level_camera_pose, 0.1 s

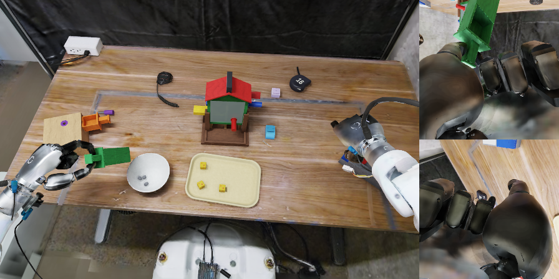R 360 661 386, 23 93 27, 11 26 -96, 35, tips 3 -135 244, 3 -180 244, 13 -139 144, 30 -147 140, 45 -146 122. L -299 666 343, 83 45 32, -12 -43 90, 14, tips -36 147 235, -38 170 235, -17 145 149, 0 151 138, 18 158 128. Camera 900, 0 86 52, 100 0 0
R590665346523593527511526404035t500500500i500500500m500500500r500500500l500500500 L425666336583545532488457590014t500500500i500500500m500500500r500500500l500500500

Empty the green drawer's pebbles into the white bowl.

R590665346523593527511526404036t500499500i500501500 L421663335575557534498451587001
